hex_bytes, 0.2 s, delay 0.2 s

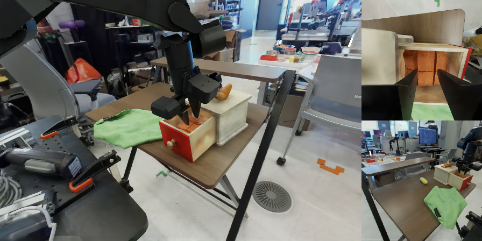R 9 242 409, 12 99 6, -69 13 -72, 34. Camera 341, -4 52 85, 100 8 0

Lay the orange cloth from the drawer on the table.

8137F787F7F47FF7FA873
